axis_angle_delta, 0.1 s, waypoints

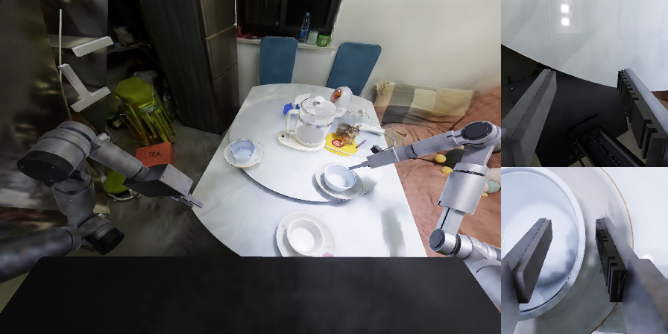R 575 -412 107, 35 41 -84, 41 -88 -26, 26. L 389 171 151, 1 -47 -88, -23 -86 45, 36. Base. Head 0 50. Camera 144 0 622, 64 0 -77, 0 -100 0

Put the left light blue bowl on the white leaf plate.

right position: 0.0 0.0 1.0; rotation: -0.12 -0.92 -0.37 0.3; gripper: 2.9
left position: 0.0 -0.1 0.0; rotation: -0.87 -0.38 -0.31 0.2; gripper: 3.6
base: 0.0 0.0 0.0
